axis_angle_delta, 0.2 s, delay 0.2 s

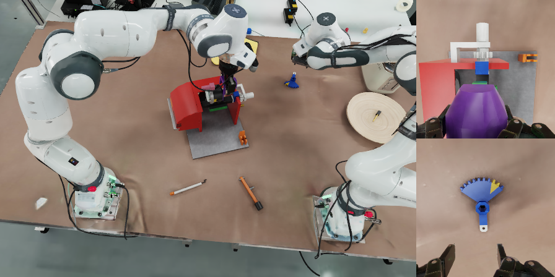R 692 -389 105, 25 -7 -97, 25 97 -1, 56. L 379 2 267, -1 2 -100, -95 -33 0, 66. Camera -283 28 1110, 44 3 -90, 9 -100 1

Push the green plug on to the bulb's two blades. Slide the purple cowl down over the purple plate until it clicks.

right position: -1.6 0.7 -2.6; rotation: -0.11 0.40 -0.91 0.3; gripper: 4.4
left position: -0.1 0.2 -0.3; rotation: -1.00 0.00 0.00 0.5; gripper: 2.6
